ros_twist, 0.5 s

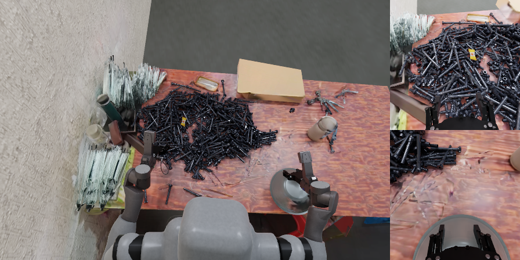R 355 -418 68, 59 7 -81, 13 -99 0, 56. L 469 226 128, 80 -15 -58, -16 -99 3, 70. Camera -3 33 1217, 45 2 -89, 2 -100 -1

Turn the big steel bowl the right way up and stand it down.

right_twist: {linear: {x: -0.024, y: 0.000, z: 0.000}, angular: {x: 0.00, y: 0.00, z: 0.00}}
right_gripper: {position: 0.056}
left_twist: {linear: {x: 0.000, y: 0.000, z: 0.000}, angular: {x: 0.00, y: 0.00, z: 0.00}}
left_gripper: {position: 0.070}
